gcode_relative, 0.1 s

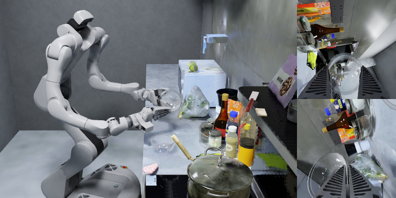R 543 -10 171, 68 72 11, -17 30 -94, 6. L 535 29 224, 78 -60 21, -26 0 97, 96. Camera 1023 -1664 864, -32 88 -34, 94 34 0

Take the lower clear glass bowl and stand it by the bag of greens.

T1 G91 G1 X0.0 Y0.0 Z0.0 A0.0 B-0.4 C0.1 S0.0
T2 G91 G1 X0.1 Y0.3 Z-0.8 A0.4 B0.0 C-0.3 S118.9
